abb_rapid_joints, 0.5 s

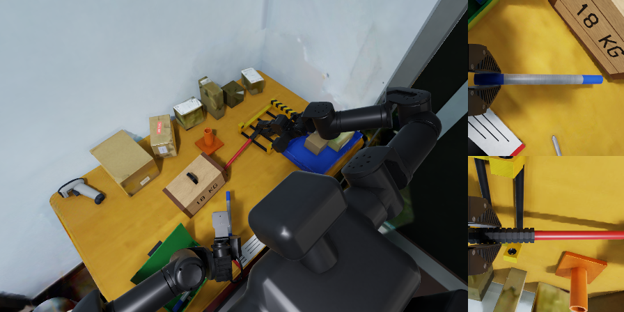R joints -41 -92 72 -115 12 15 18, 499 -419 98, 70 7 -71, 67 27 69, 22. L joints -68 52 -101 -145 113 26 67, 232 10 73, 29 -32 -90, -64 -77 6, 16. Camera 21 188 1002, 41 -38 -83, -68 -73 0
T_ROB_R: MoveAbsJ [-41.5,-92.0,71.7,-115.2,12.5,15.1,17.5], vmax, fine, tool0;
T_ROB_R: g_MoveTo 22.3;
T_ROB_L: MoveAbsJ [-68.0,51.9,-101.4,-144.9,112.8,25.6,67.3], vmax, fine, tool0;
T_ROB_L: g_MoveTo 16.0;

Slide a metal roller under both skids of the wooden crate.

T_ROB_R: MoveAbsJ [-40.9,-92.1,72.1,-114.8,12.2,15.1,18.1], vmax, fine, tool0;
T_ROB_R: g_MoveTo 0.0;
T_ROB_L: MoveAbsJ [-53.0,33.5,-99.8,-138.4,106.7,2.3,85.3], vmax, fine, tool0;
T_ROB_L: g_MoveTo 0.0;
